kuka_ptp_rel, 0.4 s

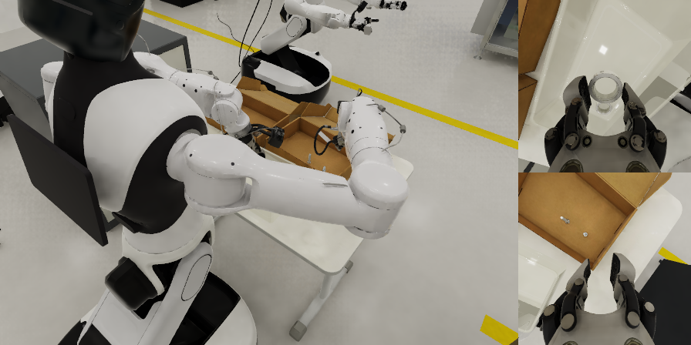R joints -12 -27 5 -95 -8 4 53, 528 -288 175, 46 25 -85, 47 -88 0, 33. L joints 18 -71 1 -103 18 25 -68, 346 -66 109, 17 -30 -94, -87 -50 0, 52. Camera -307 -582 879, 57 44 -69, 61 -79 0

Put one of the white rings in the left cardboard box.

R: GRIP(34.2)
L: PTP_REL {A1 -1.08, A2 3.29, A3 -1.33, A4 -0.26, A5 -1.20, A6 -1.58, A7 -0.61}
L: GRIP(11.6)
